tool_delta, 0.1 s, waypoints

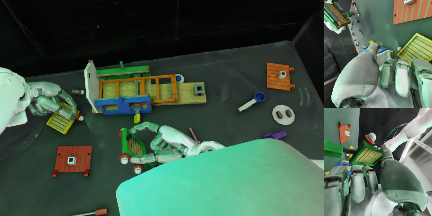R -70 624 167, -95 19 -23, 14 -41 -90, 68, tips -55 -58 201, -57 -145 201, -25 -78 97, -5 -81 92, 14 -86 82. L -277 697 296, 54 73 -41, -27 62 74, 32, tips -48 74 196, -47 114 196, -27 76 99, -5 78 94, 13 84 84. Camera 799, 0 91 42, 100 0 0

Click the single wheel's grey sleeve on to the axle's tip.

R500499500500500500486t500501500i500500500 L485543499479517509501t500501500i500499500l500500500
